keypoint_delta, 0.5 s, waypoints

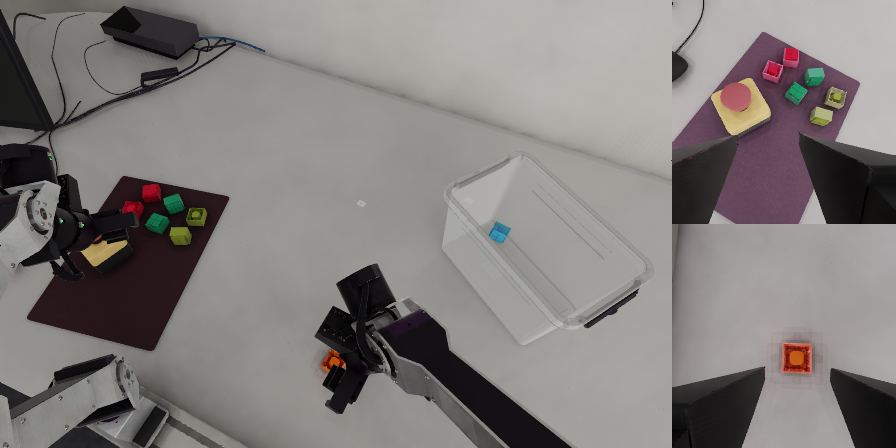R 13 657 187, -31 94 18, 49 0 87, 53. L -385 576 362, -15 87 48, 96 1 29, 52. Camera 729, 0 83 56, 100 0 0

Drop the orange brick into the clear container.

R484553507500501497508501503 L500500500504500502496500499
